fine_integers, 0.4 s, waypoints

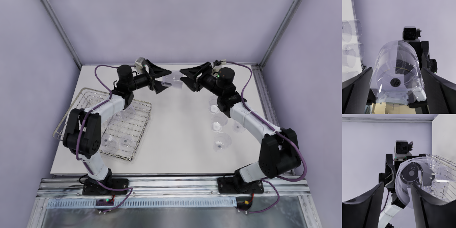R 389 -49 328, 71 70 -6, -3 -6 -100, 44. L 403 17 289, 44 -90 -2, 2 -2 100, 75. Camera -177 5 960, 51 0 -86, -1 -100 -1
38925,-4930,32770,-15505,6236,-6193,4372,40255,1656,28876,15639,3659,3458,7496

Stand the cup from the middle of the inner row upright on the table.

38832,-4607,32436,-15595,6267,-6063,0,39329,427,28818,15662,3498,3266,3371
